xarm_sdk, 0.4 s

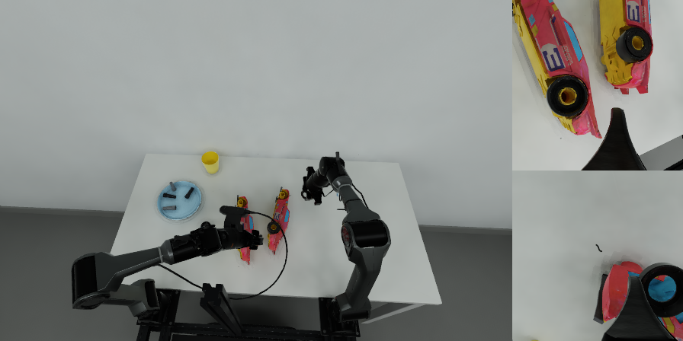R 392 -202 129, 9 19 -98, -98 -16 -12, 37. L 179 -2 211, 38 -42 -82, -24 -90 35, 56. Camera -134 -39 1023, 57 3 -82, 5 -100 -1
right.set_servo_cartesian([391.6, -202.2, 129.4, -172.9, 10.1, -79.2])
right.set_gripper_position(314)
left.set_servo_cartesian([179.3, -1.6, 210.7, 156.8, -26.3, -4.3])
left.set_gripper_position(474)

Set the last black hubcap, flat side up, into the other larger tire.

right.set_servo_cartesian([357.9, -158.8, 164.2, -171.1, 21.2, -78.4])
right.set_gripper_position(214)
left.set_servo_cartesian([167.5, 19.0, 232.8, 149.6, -22.1, -0.1])
left.set_gripper_position(480)
